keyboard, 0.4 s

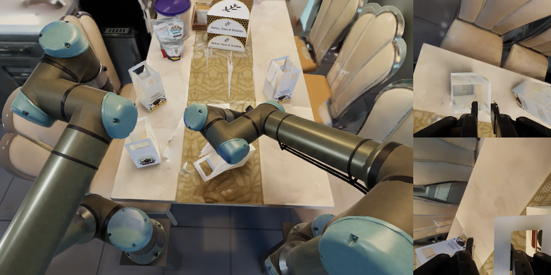R 153 735 519, 62 68 39, -58 73 -36, 41. L -297 581 478, -7 96 26, -23 -27 93, 19. Camera 942, -1 85 53, 100 2 0

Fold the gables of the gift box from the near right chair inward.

R> d3 w2 x1
